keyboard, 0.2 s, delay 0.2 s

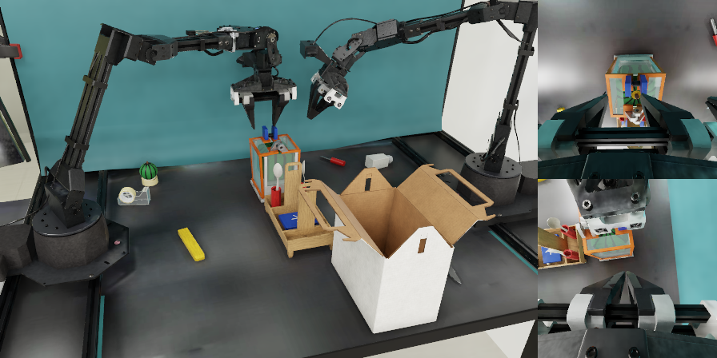R 105 438 1102, -54 84 -8, -14 0 99, 0. L -12 449 1071, -1 100 3, 96 0 27, 46. Camera 627, 0 49 87, 100 0 0

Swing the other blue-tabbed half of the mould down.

R> a1 w1 L> a4 f5 x1
